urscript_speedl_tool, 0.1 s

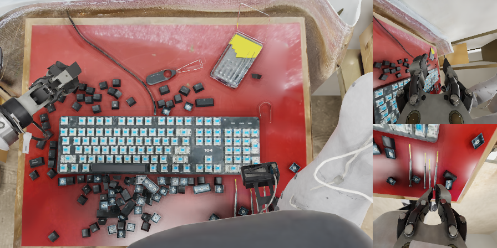R 167 971 26, 2 98 22, 99 -5 14, 5. L -215 827 292, 68 20 70, 40 -91 -13, 35. Camera 1005, 0 97 22, 100 0 0

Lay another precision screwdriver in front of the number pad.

speedl(in_tool([-0.034, 0.001, 0.042, -0.03, -0.11, 0.00]), a=5) # right
rq_move(255) # right
speedl(in_tool([0.000, 0.000, 0.000, 0.00, 0.00, 0.00]), a=5) # left
rq_move(180) # left
